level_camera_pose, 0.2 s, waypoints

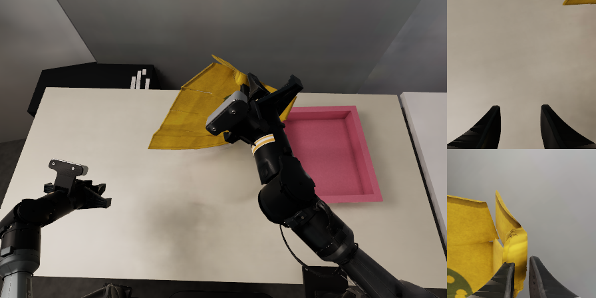R 48 399 322, -16 13 98, 64 -74 21, 11. L -338 698 223, 15 82 56, 97 -1 -25, 33. Camera 887, 0 90 43, 100 0 0
R512600330484513598564426521011 L415674306515582556597499475033

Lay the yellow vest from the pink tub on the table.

R510604324481519596562426527000 L415674306515582556597499475032
